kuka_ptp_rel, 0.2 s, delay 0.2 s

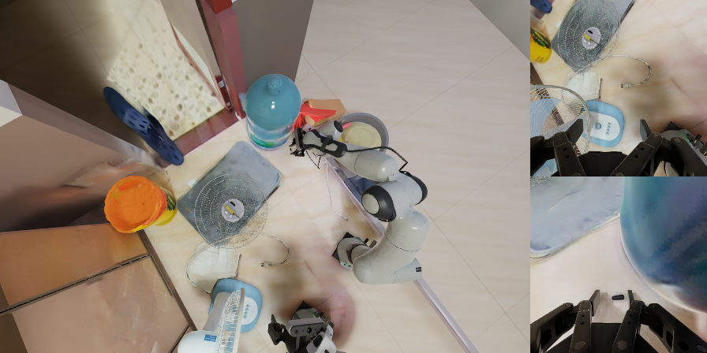R joints -49 46 17 -101 34 146 -108, 611 -533 20, 40 35 -85, 67 -74 1, 47. L joints -41 -77 6 -162 18 99 20, 241 143 387, 32 1 -95, -81 -51 -28, 87. Camera 528 -131 1191, 10 -14 -99, -81 -59 0

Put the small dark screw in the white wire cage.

R: PTP_REL {A1 -0.04, A2 -0.02, A3 0.01, A4 -0.04, A5 0.03, A6 0.00, A7 -0.05}
R: GRIP(47.2)
